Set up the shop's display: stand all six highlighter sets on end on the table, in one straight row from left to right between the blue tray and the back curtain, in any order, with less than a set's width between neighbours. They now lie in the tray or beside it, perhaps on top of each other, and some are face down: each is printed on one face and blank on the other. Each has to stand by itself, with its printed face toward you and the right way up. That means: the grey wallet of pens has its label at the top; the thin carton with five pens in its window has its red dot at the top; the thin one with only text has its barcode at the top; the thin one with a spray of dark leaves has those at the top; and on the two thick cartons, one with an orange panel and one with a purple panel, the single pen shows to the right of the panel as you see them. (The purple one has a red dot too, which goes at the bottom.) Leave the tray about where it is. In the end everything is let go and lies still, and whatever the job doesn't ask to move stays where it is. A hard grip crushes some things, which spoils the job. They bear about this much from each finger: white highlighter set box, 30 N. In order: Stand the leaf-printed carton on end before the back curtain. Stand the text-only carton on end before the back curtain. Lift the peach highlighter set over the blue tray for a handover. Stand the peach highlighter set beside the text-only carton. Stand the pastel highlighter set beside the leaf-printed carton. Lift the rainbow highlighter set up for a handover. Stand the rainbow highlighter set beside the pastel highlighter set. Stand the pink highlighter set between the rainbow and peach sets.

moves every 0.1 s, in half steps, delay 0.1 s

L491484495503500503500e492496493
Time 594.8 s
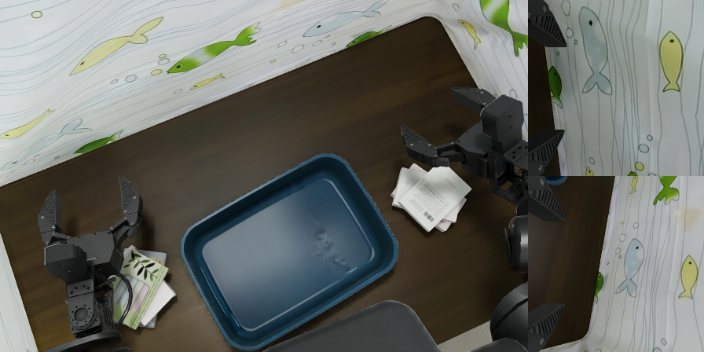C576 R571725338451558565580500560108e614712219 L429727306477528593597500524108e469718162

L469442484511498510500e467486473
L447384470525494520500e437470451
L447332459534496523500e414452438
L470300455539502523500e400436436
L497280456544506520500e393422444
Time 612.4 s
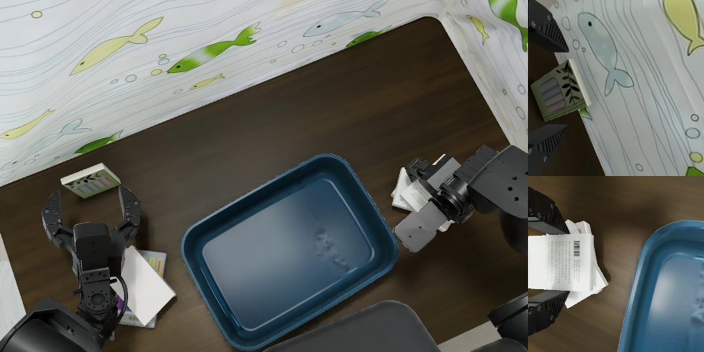C576 R583747306511598514435496576077e646640279 L427734303469548582592537513099e410680173

R500472577521524512500 L499478504479516518500
R503482556514518507500 L500482504487512512500
R498486552516518510500 L501484503487514512500
R495484564520524516500 L503492497477518515500
R496488545511516510500 L499486502488510510500
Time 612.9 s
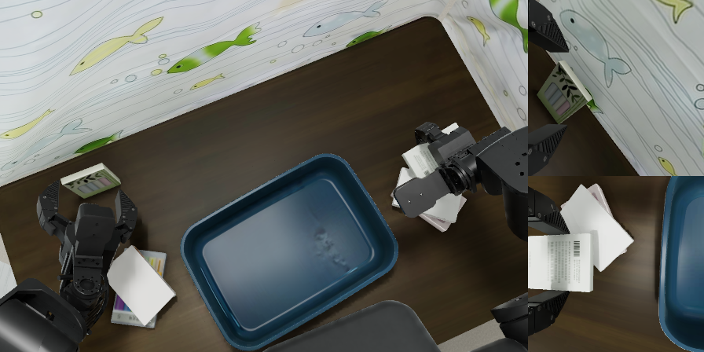C576 R582742322504596529453477585077e647639278 L428732302473560576586550492099e407676178

R494488545513516511500 L503484503488512508500
R489486558517524517500 L505496491476520513500
R488484562518528521500 L504484495477524515500
R486484561519528524500 L506484496477524515500
R486484556520526522500 L505490491478524513500
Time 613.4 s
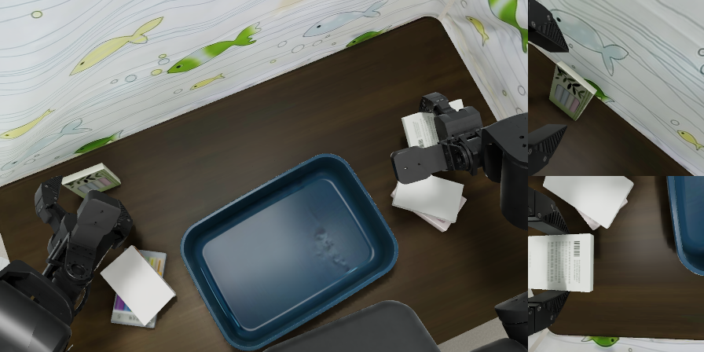C576 R580739335497591541476459588077e648644277 L429731299478571567577554467099e405673184

R483484553519526524500 L509490493479526511500
R479488546518526526500 L506494485478526513500
R481486546518524526500 L508494484478528513500
R479490539516522527500 L509498482477528511500
R482492538516524527500 L509500480478528509500
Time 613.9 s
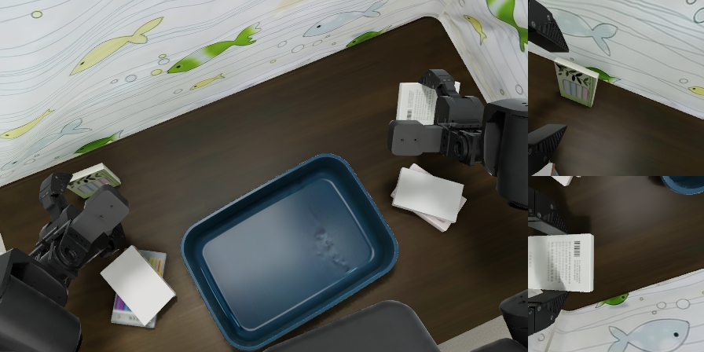C576 R575736346488581557507443582077e648647277 L431731295486583555560551438099e403667190

R481494534513524528500 L510500478479530509500
R478496530512522530500 L511502476479530509500
R481498527512520530500 L512504474480530508500
R484504520510520529500 L510504474481530506500
R485506518510520529500 L508506471480530503500
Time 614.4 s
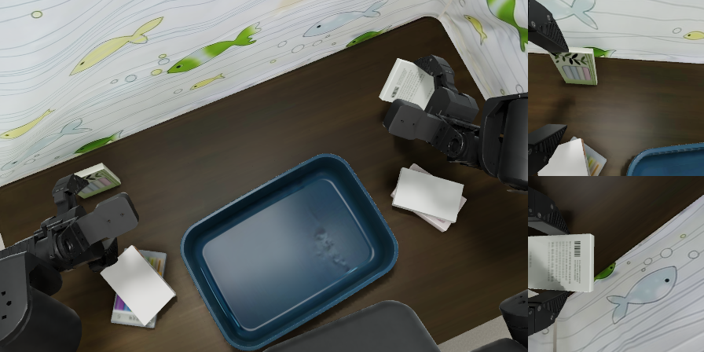C576 R569734354480568570539440570077e648649277 L435732288494591541536540416099e402661191

R481506516510518531500 L508506471480532503500
R483510513509516533500 L507506470482532504500
R483510511509516533500 L509506469482532502500
R484512509509516533500 L512508468483532500500
R482512508508514535500 L510508467485532501500
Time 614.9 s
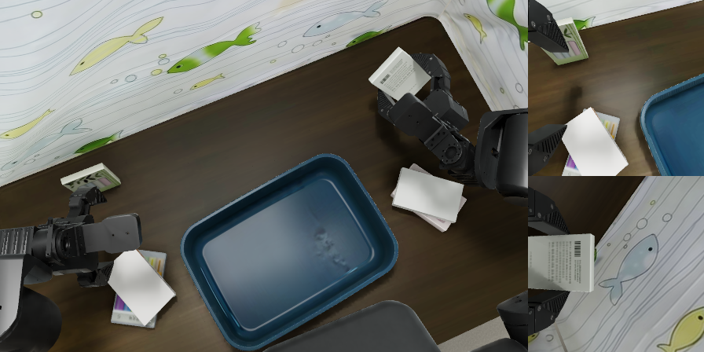C576 R564733358472553580567450556077e648654277 L439734279503597524507524403099e401659189

R485514507507512534500 L510508467485532499500
R486514508507512534500 L510508467484532496500
R486516508508512537500 L508508471484532496500
R486518508508510537500 L508508477485532494500
R491520507506508536500 L507506481486534493500
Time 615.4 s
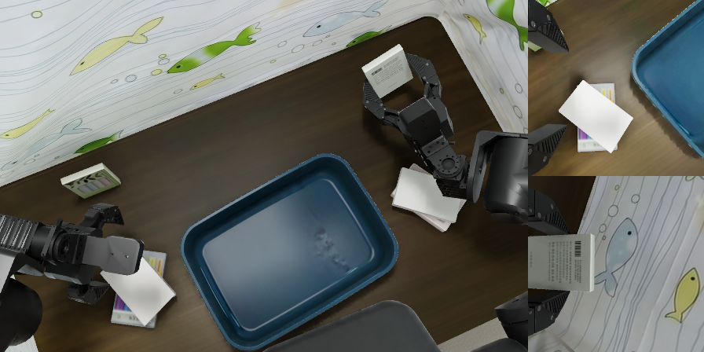C576 R559735361466535587585472544077e646666274 L442736270511599507477509403099e401660191

R491516507506508536500 L504504484486532493500
R493518506505506534500 L505504487488532493500
R493520506505504534500 L504504489488534491500
R498518506504504523500 L504504489487532489500
R499518504503502516500 L501504492487532489500
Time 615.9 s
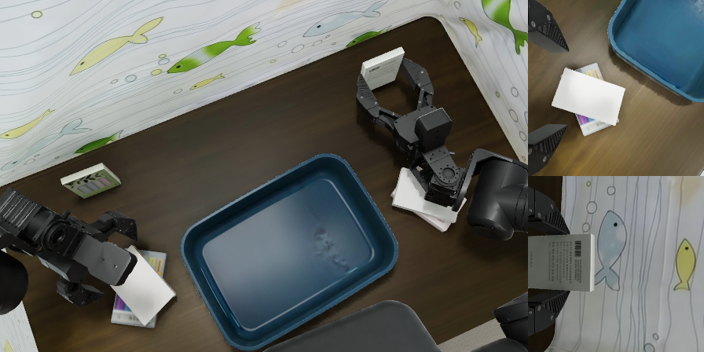C576 R557739363462521590592497539077e642680270 L444737266519598490448501414099e402662198

R499512504503500510500 L502504490489530490500
R501514503500500504500 L503506491490528488500
R499510502 L503506491491522490500
R500512500 L503506492494514493500
R500510500 L502502494498508495500
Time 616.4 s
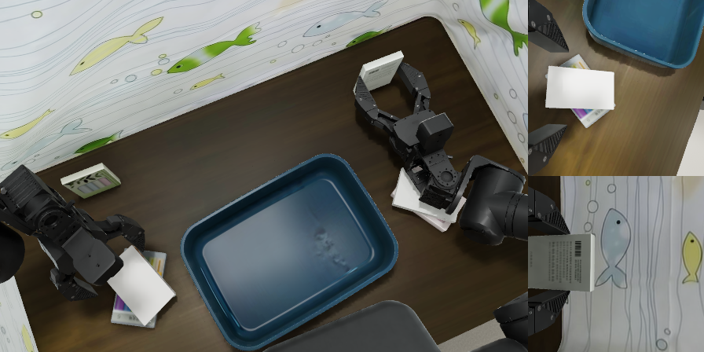C576 R557742364461518590592501540077e640685269 L445738263524594477430500428099e403665206

R498506499
Le497486503
Le497486503
hold
hold
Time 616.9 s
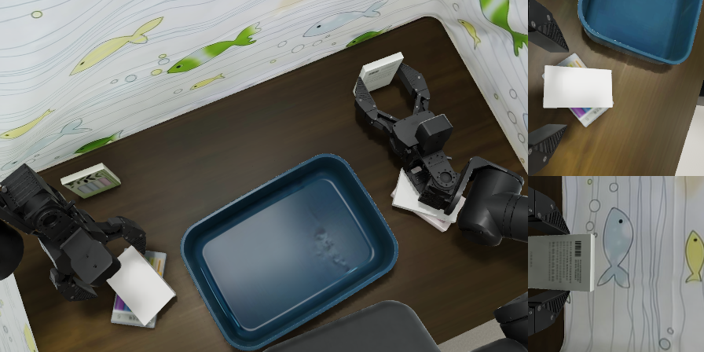C576 R557742364461518590592501539077e640686268 L445738263524594476429501429099e404664207

hold
hold
hold
hold
hold
